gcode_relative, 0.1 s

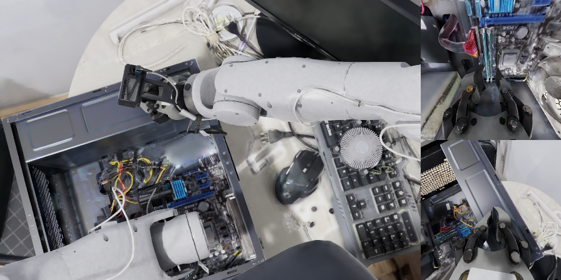R 549 18 207, 43 62 -66, 82 -57 0, 0. L 283 67 91, 5 0 -100, -13 -99 0, 20. Camera 204 38 1277, 20 -10 -97, -43 -90 0

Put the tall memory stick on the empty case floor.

T2 G91 G1 X-1.1 Y-0.7 Z-7.9 A0.1 B0.1 C0.0 S19.4
